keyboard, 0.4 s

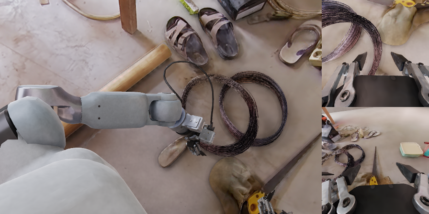R 372 973 4, 57 58 58, 71 0 -70, 101. L 171 1136 201, 53 82 -22, -39 1 -92, 69. Camera 1202, 0 96 29, 100 0 0

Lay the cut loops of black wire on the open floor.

L> d23 f36 s10 x1
